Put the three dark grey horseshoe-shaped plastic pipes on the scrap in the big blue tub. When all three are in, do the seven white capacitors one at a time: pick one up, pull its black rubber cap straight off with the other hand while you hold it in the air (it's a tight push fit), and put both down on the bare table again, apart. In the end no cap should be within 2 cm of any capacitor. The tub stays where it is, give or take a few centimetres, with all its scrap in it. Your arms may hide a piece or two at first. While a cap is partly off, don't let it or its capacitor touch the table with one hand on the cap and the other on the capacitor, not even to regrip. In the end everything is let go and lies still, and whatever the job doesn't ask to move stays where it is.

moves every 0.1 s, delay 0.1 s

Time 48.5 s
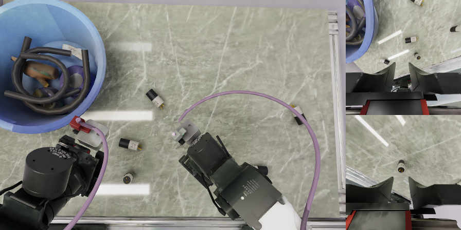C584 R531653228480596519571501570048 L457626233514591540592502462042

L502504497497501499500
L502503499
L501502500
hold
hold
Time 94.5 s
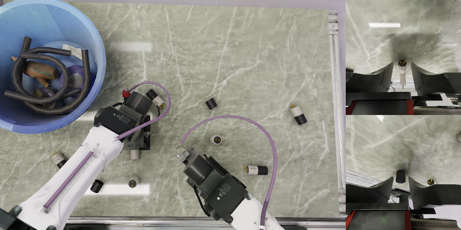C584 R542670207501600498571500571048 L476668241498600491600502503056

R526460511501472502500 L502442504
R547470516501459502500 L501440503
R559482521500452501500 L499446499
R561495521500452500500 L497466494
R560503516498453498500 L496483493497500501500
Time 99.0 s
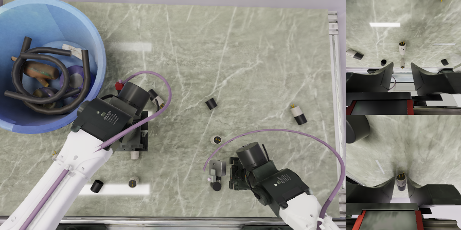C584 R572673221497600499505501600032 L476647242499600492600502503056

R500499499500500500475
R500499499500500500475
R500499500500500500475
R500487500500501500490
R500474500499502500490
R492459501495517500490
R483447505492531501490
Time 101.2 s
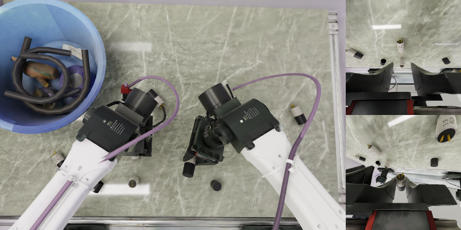C584 R513643230466591477588522457026 L480644239497600498600502497056

R478488505496512504490 L531435489540510493500
R486491504498506504490 L530444486545509490500
R490493502499503504490 L531453484548508487500
R491493501499501504490 L532471480550505480500
R491493501500500504490 L534481480552502473500
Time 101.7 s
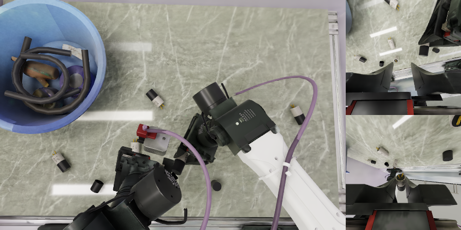C584 R508641232463591479581519444026 L490624225513590541597497476056

R492493501500500504490 L536497493548498467500
R494495501500499503490 L539503506544496462500
R497498500 L540499530532493466500
L539492544522492473500
L538481545516494478500
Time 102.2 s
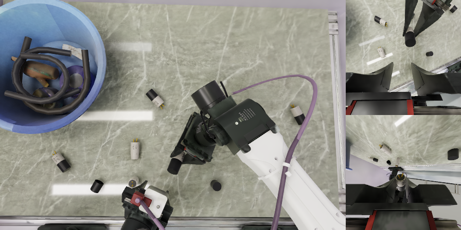C584 R505639232460589479580522444026 L496635217536560571593486465056

L531483542512496484500
L521485528509498488500
L516486516507500491500
L512486508505501492500
L509489506504500494500
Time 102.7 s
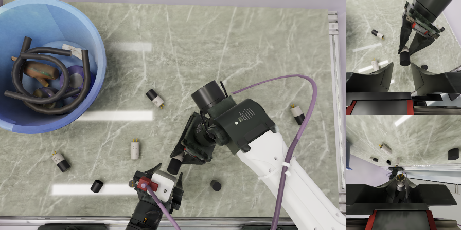C584 R505639232460589478580522444026 L503634227539550578592479467056

L507490505504500495500
L507491505504500495500
L506492505503500495500
L504494504502500496500
L502498503
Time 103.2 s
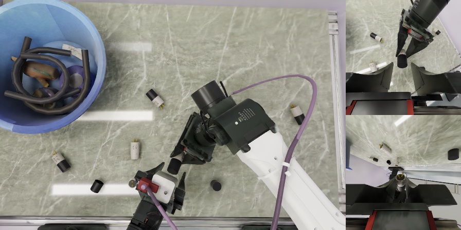C584 R505639232460589478580522444026 L505632228541546579591476466056

hold
L500502500
L499503499
L499502499
L499502499
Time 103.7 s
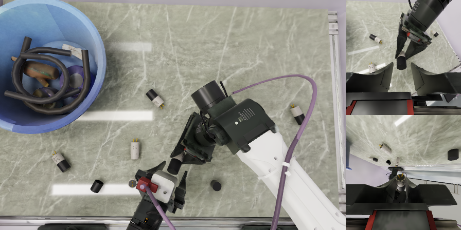C584 R505639232460589478580523444026 L505632228542545579590474466056

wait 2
R500500499 L499502501500502500460
L500503503501505498460
L500503503501505498460
L500500502501504498471
R500496497 L500497501501502499471
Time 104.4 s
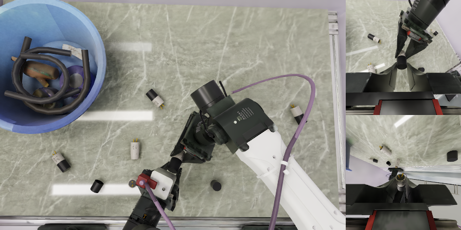C584 R506640233461590479580522444026 L505633229545545577589473464030

R500495497 L500496500501501500471
R500495497 L499496499
R500496497 L499495498
R500496497 L497494495
R500496497 L496494493
R500496497 L494493490
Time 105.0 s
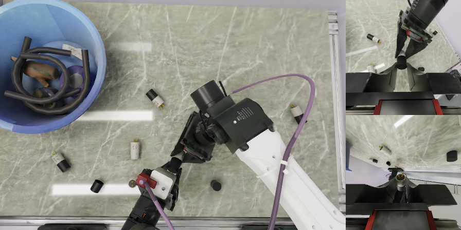C584 R506640233461589479580522444026 L505633229546544577589473462030

R500497498 L492493489
L490493487
R502500503503501499490 L488493486
R502501506504501499490 L487493484
R503503508505501498490 L486493483
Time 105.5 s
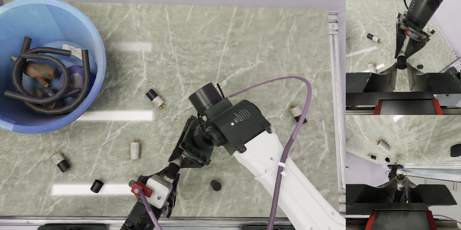C584 R504638229459587474580521444026 L504631225548543576588473460030

R505505511505502498490 L485493481
R506508514505502497490 L484494479499497501490
R516513525507500495490 L479495474497499505490
R526518538509497492490 L476495469495501508490
R551519549515489487490 L464500471487509519490
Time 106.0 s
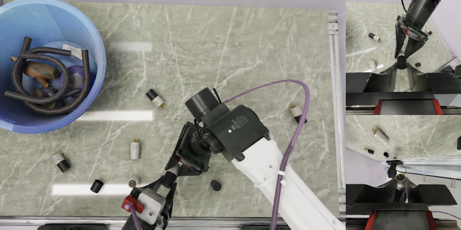C584 R502634224456584469581522446027 L502627220549541577587470461030

R574523560522481482490 L452507472479516531490
R601534560528475476490 L438523479470524543490
R619536545526471472490 L427536486465528551490
R604532504516466474490 L433542494462531549490
R588530481511462478490 L440541493460536546490
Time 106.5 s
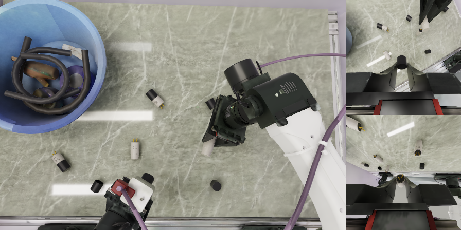C584 R530640242478596485592516464027 L486626222540570559588489454030

R578536479509468485490 L444539494461537541490
R571543490510475490490 L444532498463536537490
R555553500509484495490 L445529505467534532490
R539559505507488498490 L444530510469532530490
R518553509506492501490 L446533513475525523490
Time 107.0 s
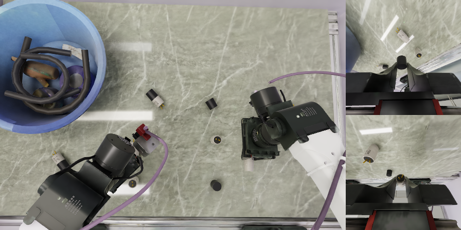C584 R560655230500599485600499493027 L466642231507599513569505428030

R506545511506494502490 L449534515482520517490
R499535511505496502490 L459532513490514510490
R498531508502497501490 L468532512495510506490
R498528504 L482531506497507504490
R499525500 L490529502498505503490
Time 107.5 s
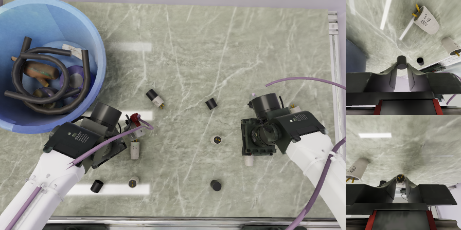C584 R564667233500600493600500498026 L451656238491600495555501417030

R499520498 L496522500498503502490
R499515497 L497517498
R499513497 L497513498
R500512495497498500490 L497511495498500502490
R500512495497498500490 L497507494497500502490
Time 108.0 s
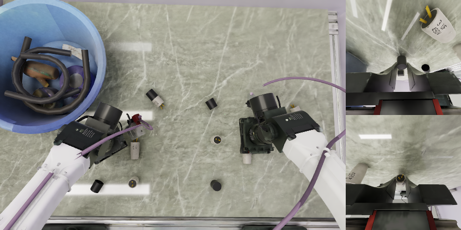C584 R563670234500600494600500498026 L450665240491600497552502415030

R500512494496499500490 L497503493497500503490
R499510495497499500490 L497501493496500503490
R499507497 L496500492496500503490
R499502498 L496500492496500503490
R499501499 L496500492496500503490
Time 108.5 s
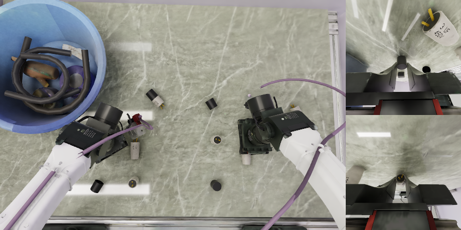C584 R564673233500600491600500499026 L450666240491600498552503415030

R498501499 L496500492496500503490
L496500493496500503490
L496500493496500502490
L496500493497500502490
L496500493497500502490
L497500493497500502490
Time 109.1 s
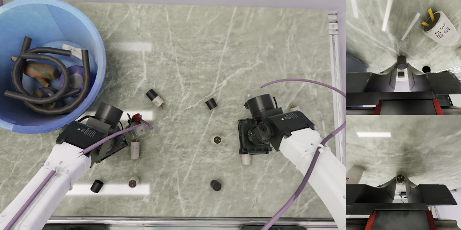C584 R564673233500600491600500499026 L450666240491600497552502415030

L496500494497500502490
L496500494497499502490
L496500494497499502490
L497500494497500502490
L497500494498500502490
L497500494
R501500500499500500531 L497500494498500502519
R500500500500500500531 L497500494498500501519
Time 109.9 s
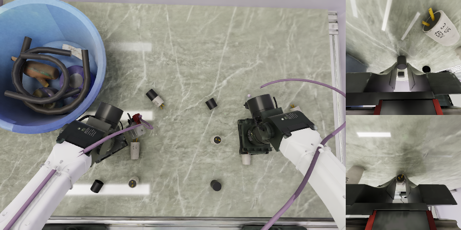C584 R564673233500600491600500499027 L450666240490599496552502415030

R500500500500500500529 L497500495498500501518
L505499507503499497500
R500486502 L511485516508499494500
R500474503 L512473518508499494500
R500456503 L514454510510490494500
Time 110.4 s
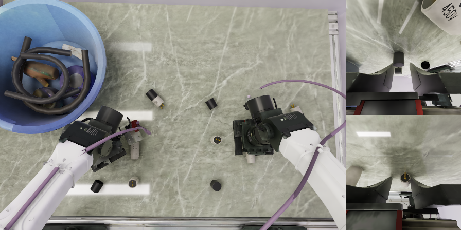C584 R564673232500600490600500499056 L446666235483598487552498415048

R499440505 L516438501512480493500
R499436504 L515430487514466492500
R500438500 L515430476513455492500
R501455495 L513438471512446491500
R502471493 L510446471512440490500
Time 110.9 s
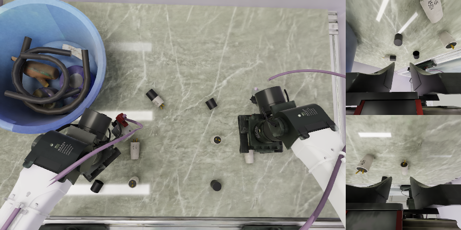C584 R563658235500600492600500499056 L448646231489599495575505434048

R502481493 L504459476512436489500
R501484496 L499468482513434489500
R500485499 L493483489513434488500
R500485501 L489496492512435488500
R500486502 L481512500513436488500
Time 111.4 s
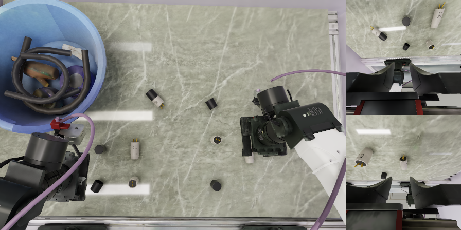C584 R564655232501599489600499499056 L444633219497600502600503502048

R499489503 L477520511515437488500
R499494501 L471531524517442489500
L468537535519448490500
R500502500 L467538541520461493500
R500503501 L466536544520473495500
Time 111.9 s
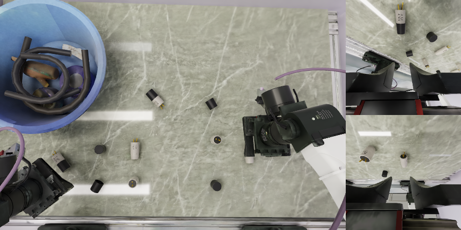C584 R564652233500600491600500499056 L431645214501600504570496571048

R500503501 L467526543519486498500
R500502501 L467519540517494499500
R500502501 L477509534516500501500
R500502501 L486501530515503502500
R500502501 L493497526513504502500
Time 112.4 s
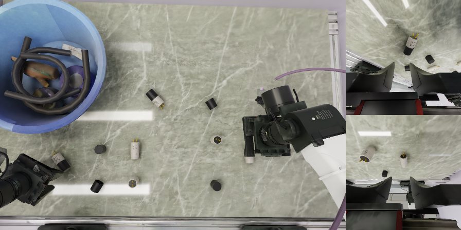C584 R564652233500600491600500499056 L421656219503599510552490585048

R500502501 L495496523512504502500
R500502501 L496496522511503501500
R500502501 L496496521511503501500
R500502501 L496496519510502501500
R500502501 L496497515508502502500
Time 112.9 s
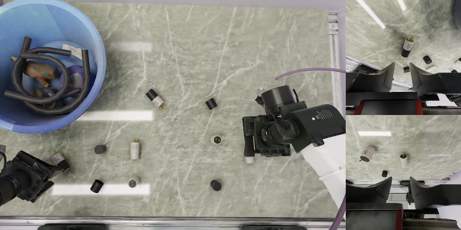C584 R564652233500600491600500499056 L421656222503599515554485583048

R499502500 L497497511506501502500
R499502500 L498498507503500501500
R500502501 L499498503
hold
hold
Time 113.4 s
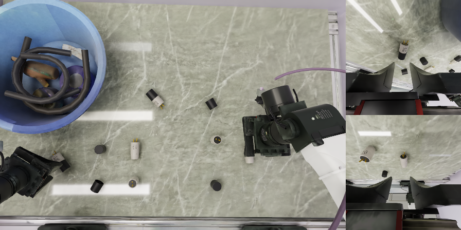C584 R564652233500600491600500500056 L420656225503598521555481581048

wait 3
L498505504
L496511508499498500500
L493518513499496500500
L492524517499495499500
L491526517499495500500
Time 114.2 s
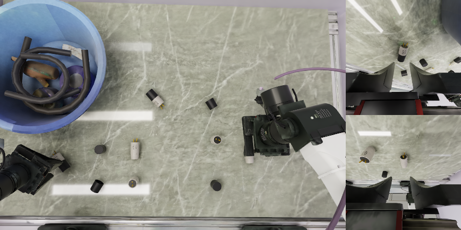C584 R564652233500600491600500500056 L419658227503598520554481582048

L491526517500496500500
L492522513
L493519510
L496514505
L497510502
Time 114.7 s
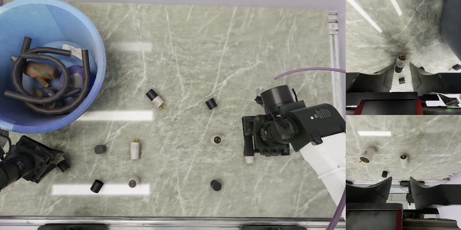C584 R564652233500600491600500500056 L417665232503598521553481583048

L499508499
L500507497
L500508496
L500508496
L500507496
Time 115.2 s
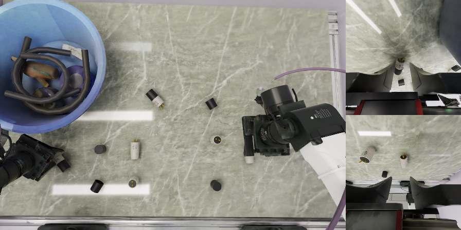C584 R564652233500600491600500500056 L417665233502598522552480583048

L499504498
hold
hold
hold
hold
L500500499500500500460
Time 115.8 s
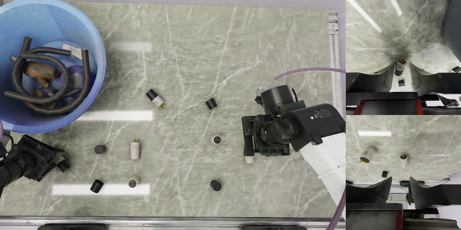C584 R564652233500600491600500500056 L417667233503598520551481584048

L500499500500500500460
L500499500500500500465
L501499499500501500475
L501499499500501500474
L501499500500501500474
